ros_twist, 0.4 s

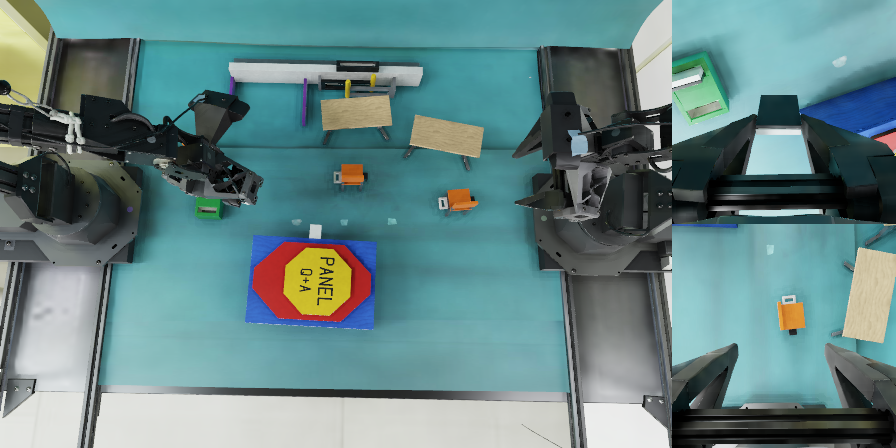R 16 -269 228, 2 50 -86, 100 -1 1, 66. L 18 178 115, 0 -22 -98, -27 -94 21, 32. Camera -205 1 869, 22 0 -97, 2 -100 0

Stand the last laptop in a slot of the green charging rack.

right_twist: {linear: {x: -0.001, y: 0.002, z: 0.003}, angular: {x: 0.01, y: 0.02, z: 0.00}}
right_gripper: {position: 0.066}
left_twist: {linear: {x: -0.019, y: 0.112, z: -0.054}, angular: {x: 0.37, y: 0.06, z: 0.51}}
left_gripper: {position: 0.021}
